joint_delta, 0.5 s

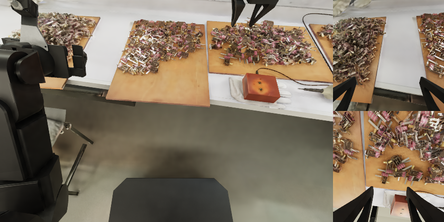R joints -90 31 91 -77 -91 -46 89, 660 -199 119, 0 0 -100, 0 -100 0, 51. L joints 13 -18 5 128 12 1 -84, 530 287 108, 84 8 -54, 0 -99 -13, 100. Torso joints 140. Base. Camera 219 23 366, 50 0 -87, 0 -100 0

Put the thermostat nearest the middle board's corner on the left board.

R519500528421428328407499 L500500500500500500500499
